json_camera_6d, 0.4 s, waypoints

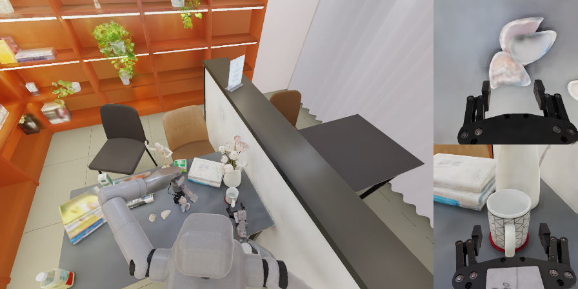R 110 367 1084, -11 -64 76, 99 -6 9, 69. L -236 350 1186, -3 67 75, -48 64 -59, 53. Camera 1176, 3 -66 -75
{"right": {"position": [0.110, 0.367, 1.084], "rotation": [0.009, -0.769, -0.639, 0.994, -0.062, 0.089], "gripper": 0.069}, "left": {"position": [-0.236, 0.350, 1.186], "rotation": [0.875, 0.377, -0.304, -0.483, 0.645, -0.593], "gripper": 0.053}}

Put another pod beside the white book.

{"right": {"position": [0.110, 0.367, 1.084], "rotation": [0.009, -0.769, -0.639, 0.994, -0.062, 0.089], "gripper": 0.070}, "left": {"position": [-0.241, 0.368, 1.212], "rotation": [0.876, 0.378, -0.301, -0.482, 0.649, -0.588], "gripper": 0.067}}
